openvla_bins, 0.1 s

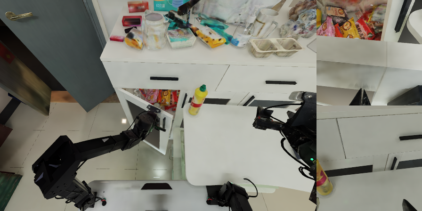R 361 19 402, 20 -51 83, 98 19 -12, 87. L -10 69 728, 39 -32 86, 88 41 -25, 0. Camera 993, 0 -55 -83

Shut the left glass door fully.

128 128 128 128 128 128 255 134 119 134 131 127 124 0
